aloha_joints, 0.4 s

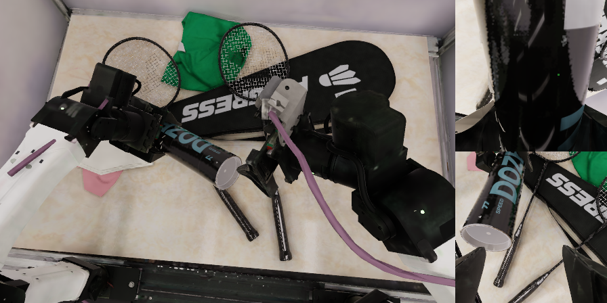R joints 34 81 83 -37 -27 -12, 285 -29 302, 33 79 -51, 89 -44 -11, 83. L joints -14 92 74 -52 9 -86, 335 161 153, 28 -24 -93, 89 -29 34, 62. Camera 149 3 776, 25 3 -97, 10 -99 -1
[-0.245, 1.601, 1.297, -0.914, 0.162, -1.496, 0.71, 0.598, 1.411, 1.451, -0.649, -0.477, -0.211, 0.96]

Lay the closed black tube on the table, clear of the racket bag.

[-0.352, 1.517, 1.182, -0.573, 0.287, -1.360, 0.23, 0.397, 1.532, 1.570, -0.826, -0.739, -0.035, 1.00]
